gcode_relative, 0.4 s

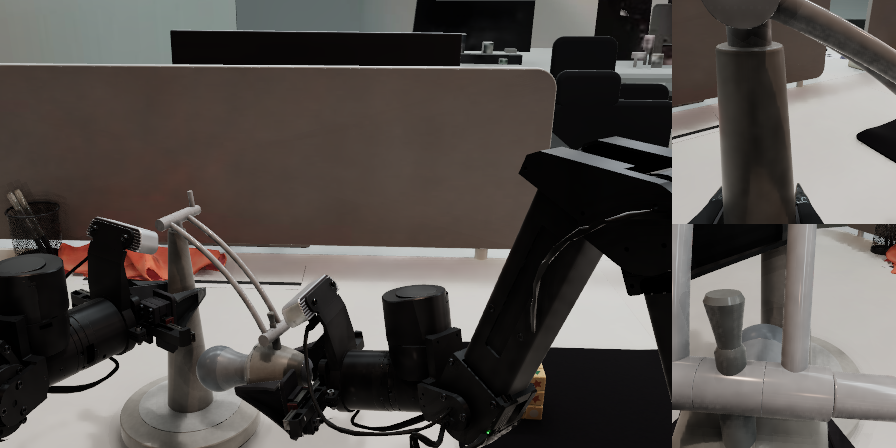R 324 74 91, 31 93 -19, 95 -32 -2, 61. L 375 164 163, 85 -53 -1, -53 -85 0, 31. Camera -300 -37 483, 94 5 -33, 6 -100 0

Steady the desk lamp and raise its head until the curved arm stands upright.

T1 G91 G1 X-4.8 Y-10.6 Z20.0 A-1.6 B0.1 C0.5 S19.3
T2 G91 G1 X-2.0 Y4.8 Z-29.7 A0.8 B6.0 C1.3 S0.0
